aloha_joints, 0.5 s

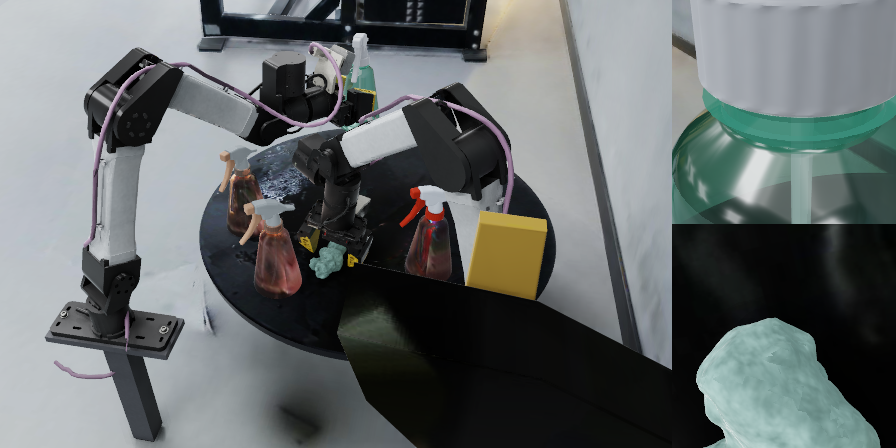R joints 52 111 72 -43 -1 64, 227 -14 25, 8 12 -99, -20 -97 -13, 69. L joints -35 107 67 35 5 0, 453 -22 239, 77 -64 -9, -64 -77 0, 61. Camera -655 -185 838, 76 14 -64, 18 -98 0
[-0.605, 1.870, 1.169, 0.610, 0.085, 0.008, 0.65, 0.914, 1.929, 1.253, -0.757, -0.010, 1.122, 0.73]

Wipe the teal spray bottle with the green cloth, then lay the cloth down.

[-0.605, 1.870, 1.169, 0.610, 0.085, 0.008, 0.59, 0.876, 1.865, 1.366, -0.938, -0.021, 1.084, 0.74]
